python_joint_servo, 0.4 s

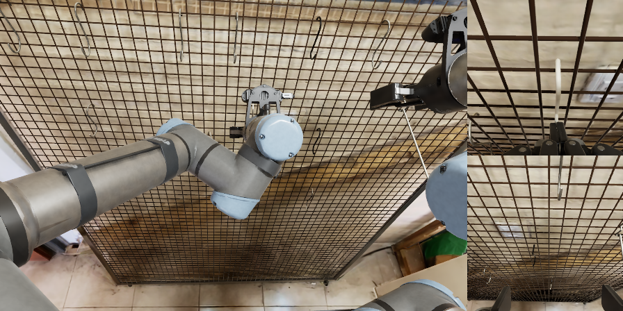R joints -71 -52 -111 -76 81 16, 376 -357 1542, 53 2 -85, 1 -100 -2, 87. L joints -129 -102 -110 -26 114 -32, 482 -118 1328, 64 1 -76, 0 -100 -1, 4. Camera -7 -9 1943, 56 -8 -83, -5 -100 6
right.servo_j([-1.239, -0.913, -1.933, -1.332, 1.419, 0.275])
right.gripper.move(0.087)
left.servo_j([-2.245, -1.777, -1.914, -0.449, 1.993, -0.563])
left.gripper.move(0.004)

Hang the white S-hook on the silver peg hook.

left.servo_j([-2.254, -1.750, -1.909, -0.483, 2.000, -0.571])
left.gripper.move(0.000)
